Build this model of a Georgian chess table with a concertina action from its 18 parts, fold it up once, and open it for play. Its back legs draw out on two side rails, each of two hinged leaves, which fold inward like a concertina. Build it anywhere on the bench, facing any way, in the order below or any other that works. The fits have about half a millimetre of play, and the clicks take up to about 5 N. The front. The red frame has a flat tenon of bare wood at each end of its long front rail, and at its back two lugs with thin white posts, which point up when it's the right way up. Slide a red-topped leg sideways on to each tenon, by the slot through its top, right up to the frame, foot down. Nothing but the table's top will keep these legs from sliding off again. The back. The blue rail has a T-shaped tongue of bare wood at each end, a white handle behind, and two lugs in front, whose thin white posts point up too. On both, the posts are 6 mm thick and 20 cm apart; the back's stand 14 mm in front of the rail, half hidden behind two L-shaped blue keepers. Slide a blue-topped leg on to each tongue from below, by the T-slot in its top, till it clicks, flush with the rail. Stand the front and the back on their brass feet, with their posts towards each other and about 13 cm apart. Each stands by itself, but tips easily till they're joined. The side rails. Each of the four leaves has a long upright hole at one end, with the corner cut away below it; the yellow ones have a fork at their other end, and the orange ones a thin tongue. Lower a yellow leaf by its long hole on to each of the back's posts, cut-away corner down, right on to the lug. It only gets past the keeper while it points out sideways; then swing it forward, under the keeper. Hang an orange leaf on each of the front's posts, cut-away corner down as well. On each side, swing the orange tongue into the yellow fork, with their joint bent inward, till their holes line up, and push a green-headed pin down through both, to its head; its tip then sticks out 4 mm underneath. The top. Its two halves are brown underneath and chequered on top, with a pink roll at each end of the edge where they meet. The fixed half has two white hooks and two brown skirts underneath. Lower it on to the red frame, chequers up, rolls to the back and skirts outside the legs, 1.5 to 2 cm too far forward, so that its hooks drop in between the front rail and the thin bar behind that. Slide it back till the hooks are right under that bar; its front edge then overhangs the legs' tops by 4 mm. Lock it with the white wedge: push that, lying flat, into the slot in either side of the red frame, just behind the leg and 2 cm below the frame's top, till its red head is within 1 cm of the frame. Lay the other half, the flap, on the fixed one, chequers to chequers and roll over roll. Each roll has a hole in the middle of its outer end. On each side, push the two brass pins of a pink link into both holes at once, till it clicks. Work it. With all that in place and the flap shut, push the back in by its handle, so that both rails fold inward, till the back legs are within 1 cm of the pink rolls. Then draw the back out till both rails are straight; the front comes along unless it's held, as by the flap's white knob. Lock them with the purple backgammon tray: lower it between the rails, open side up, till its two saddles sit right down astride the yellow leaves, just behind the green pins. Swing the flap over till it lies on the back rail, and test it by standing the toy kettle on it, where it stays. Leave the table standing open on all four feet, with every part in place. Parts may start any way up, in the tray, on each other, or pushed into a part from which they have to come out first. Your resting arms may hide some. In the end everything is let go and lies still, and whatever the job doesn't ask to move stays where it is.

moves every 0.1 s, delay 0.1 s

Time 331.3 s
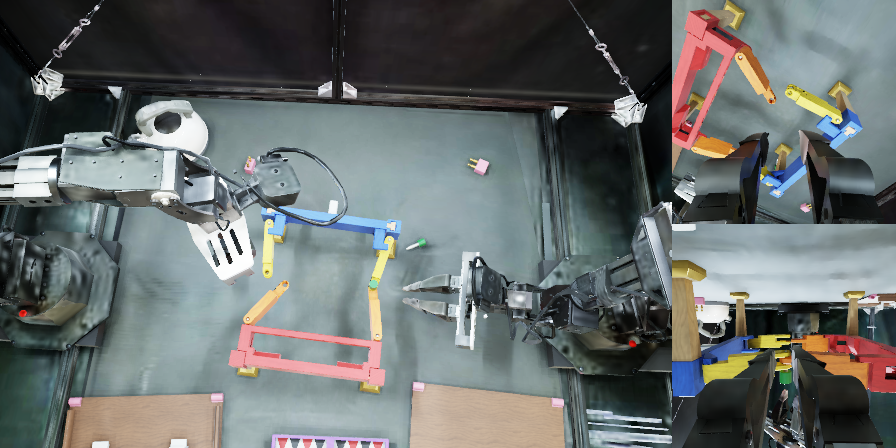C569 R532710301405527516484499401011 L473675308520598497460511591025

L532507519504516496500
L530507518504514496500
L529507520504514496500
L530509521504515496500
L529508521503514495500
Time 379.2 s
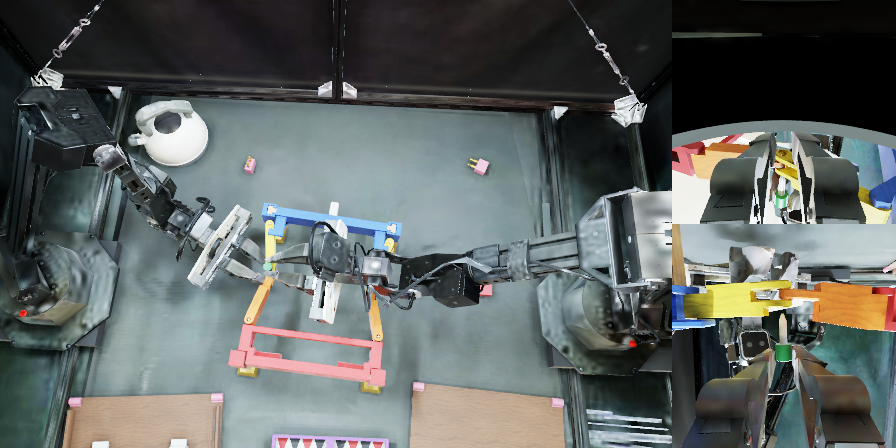C569 R477693309404525515485501401012 L479712308587499450550501587012

R502507501
R502507501
R502507501
R502508501
R503508501
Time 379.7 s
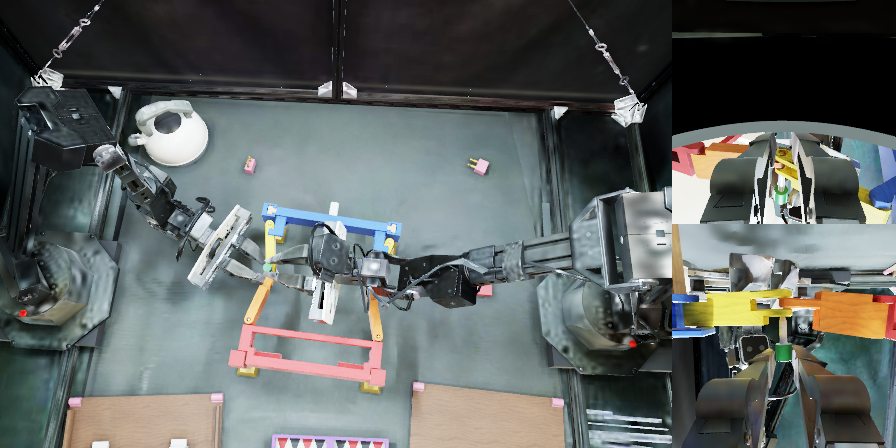C569 R477695309404525515485501401012 L479712308587499450550501587012

R503505501
R503504501
R503504501
R503504501
R503503501
R503503501
R502502501
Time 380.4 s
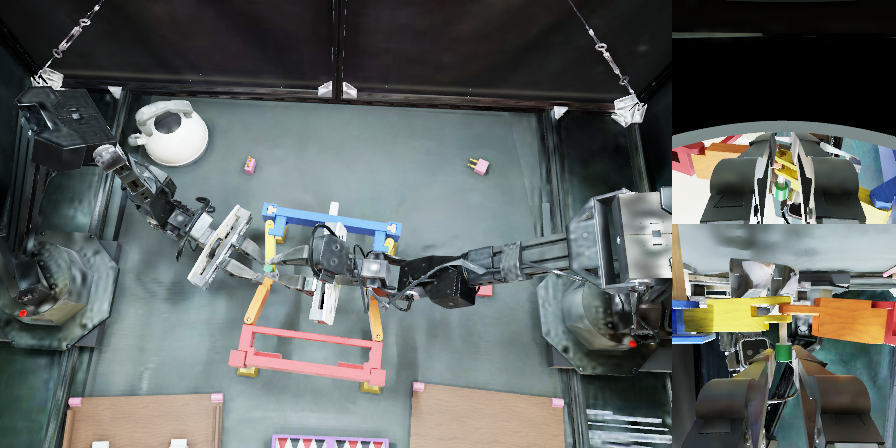C569 R477696309404525515485501401012 L479712308587499450550501587012

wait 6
R499500500 L500498499
R500502500 L500496500
R500504501 L500494499
R500505500 L500492499
R500507500 L500494499
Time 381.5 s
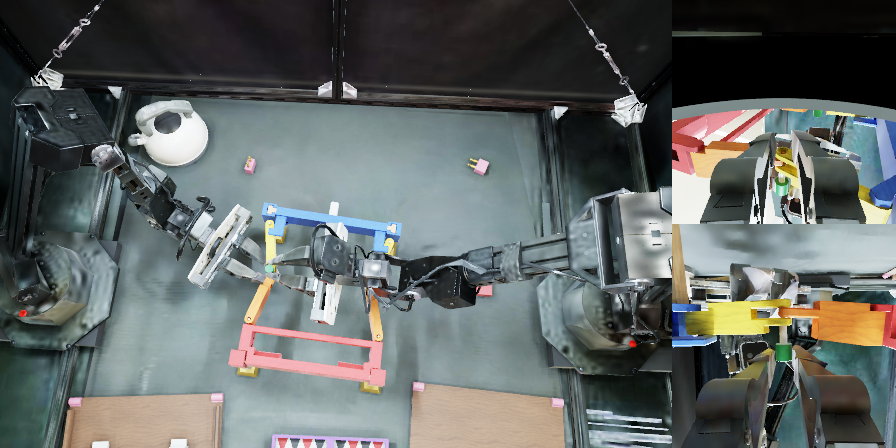C569 R477697309404525515485501401012 L480712308587499450550501587012

R500507500 L499496499
R500506500 L499497499
R500505500 L499497499
R500504500 L499498499
R500503500 L499498499
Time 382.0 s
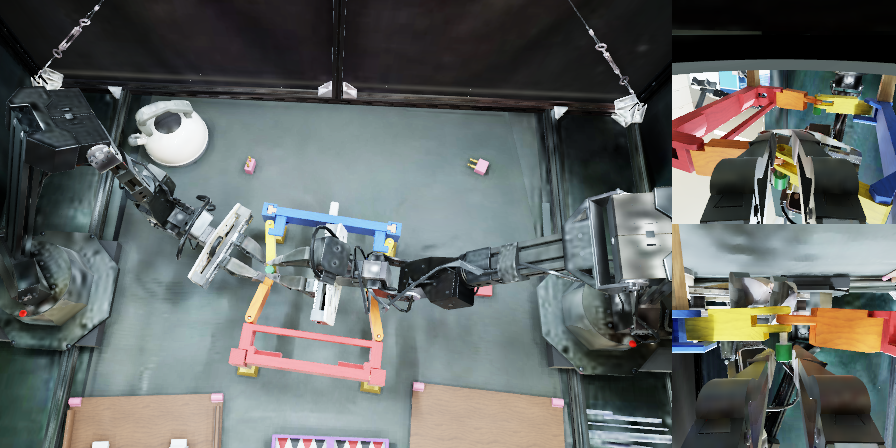C569 R477698309404525515485501401012 L480711308587499450550501587012

R500502499 L499498499
L499498499
L500498499
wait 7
R500502499
R500504500 L500498499
R500505502 L500498500
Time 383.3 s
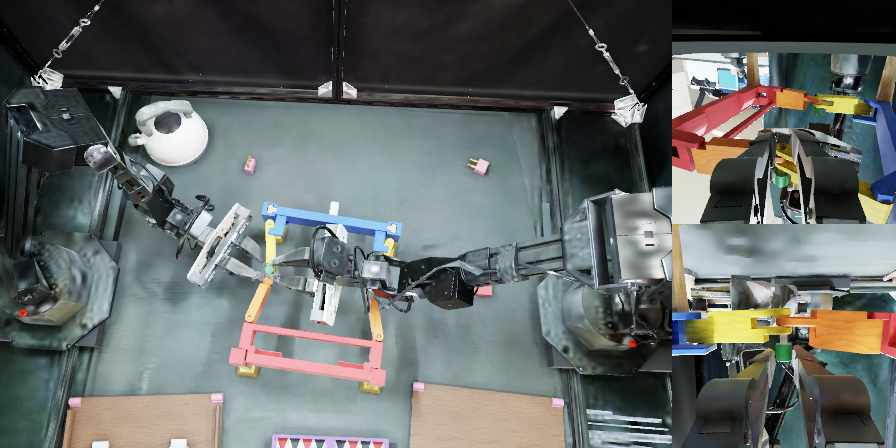C569 R477698309404525515484501401012 L479711308587500450550501587012

R500506501 L500498501
R501508501 L500497501
R501508502 L501497502
R501508502 L501497503
R501508502 L501497502
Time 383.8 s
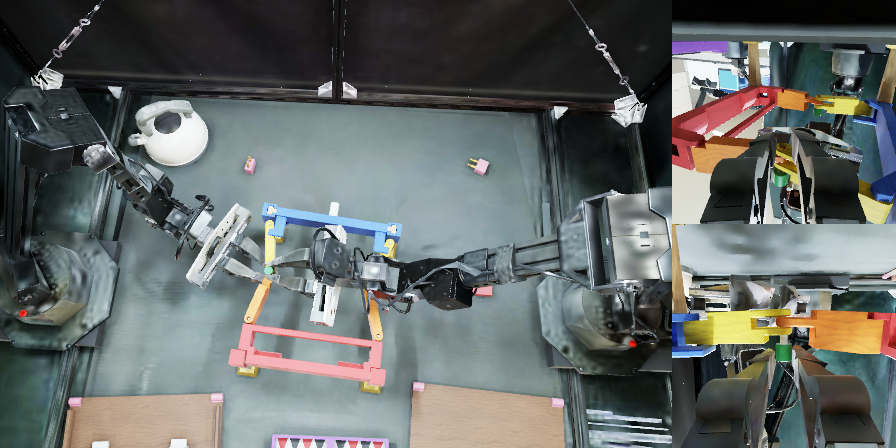C569 R477698308404524515485501401012 L479711308587500450550502587012

R502508503 L501497502
R502507503 L501497502
R502507503 L501497502
R502508502 L501498502
R502508503 L501498501
R502508503 L501498502
R502508503 L501498502
R502508503 L501499501
R502508503 L501499501
R502509503 L501499501
R502508502
R502507502
R502508502
R502509503
R502508503
R501506502
R501503501500500499490
R500501500
R499499498500500500490
R500500498500500500514
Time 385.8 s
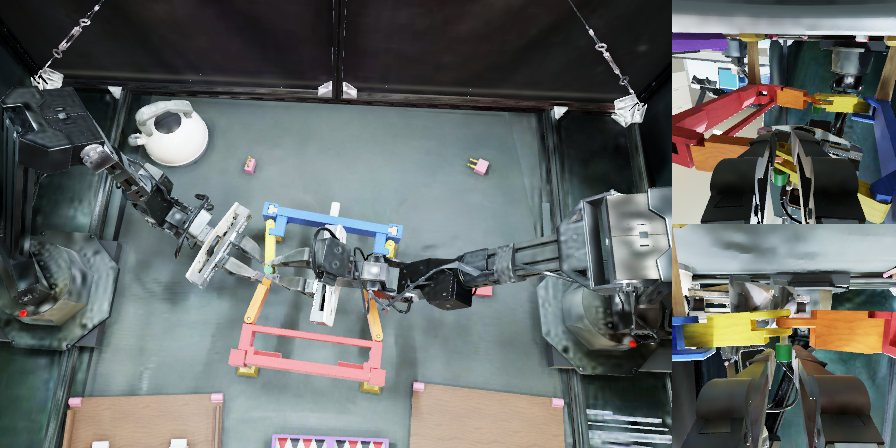C569 R477698309404523515485501401012 L479710308587500450550502587011

R500501499500500500507
hold
L499504499
L499504499
L499504499
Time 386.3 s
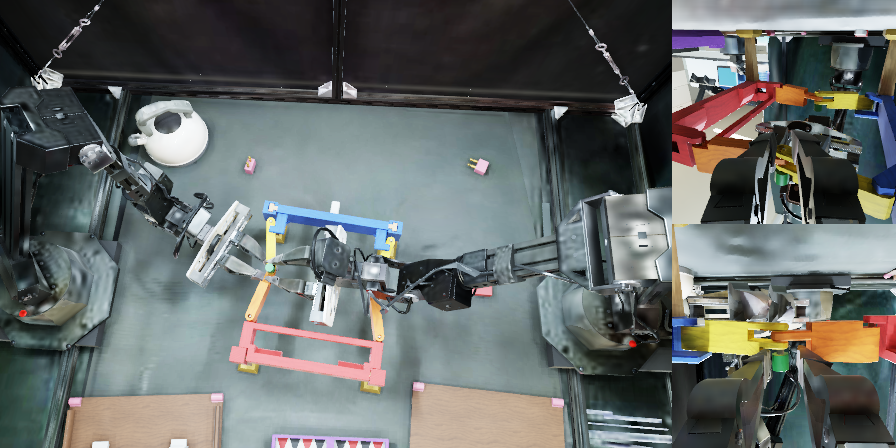C569 R477699309404524515484500401019 L480709308587499450550500587011

L499504499
R500495499 L500503500
R500491499 L500503500
R499487499 L499503500
R499484500 L499502499
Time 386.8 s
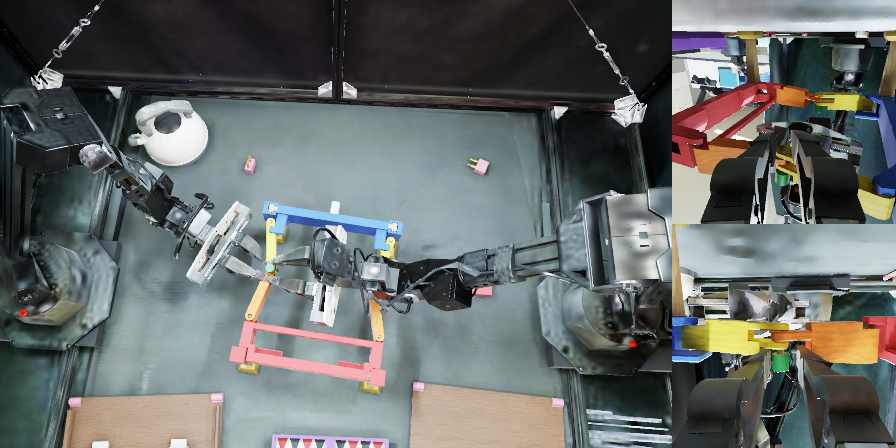C569 R477699308404525515484500401019 L480709308587499450550500587011

R499484500 L499502500
R498485500 L499502500
R498487500
R498488501 L499502500
R498488500
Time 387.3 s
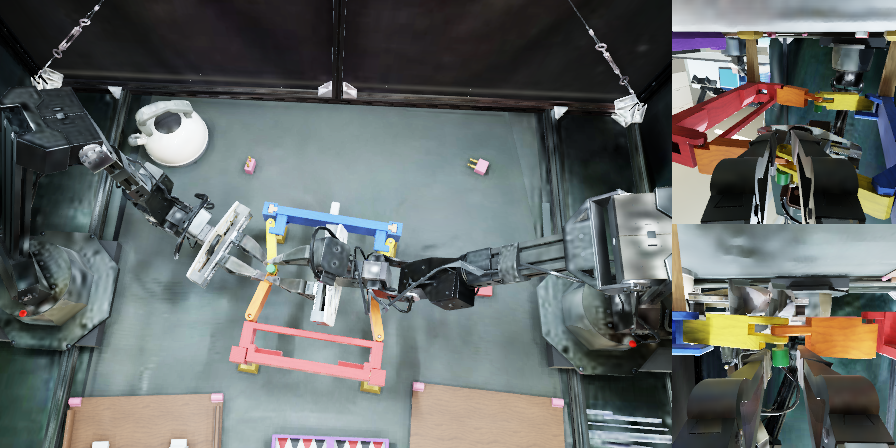C569 R477698308405526515485501401019 L480709308586499450550500586011

R498488500
R498490501
R499494500
R498496500
R498497500
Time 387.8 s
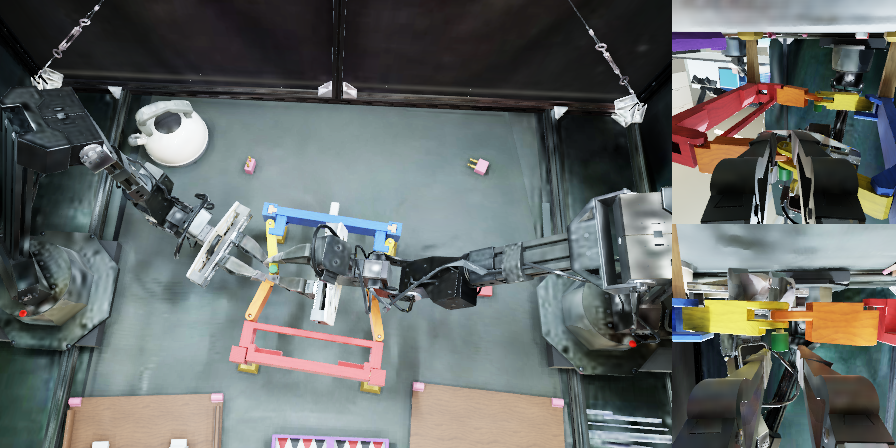C569 R477696308404524515485501401019 L480709308586499450550500586011

hold
hold
hold
hold
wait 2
R501500500500500499481
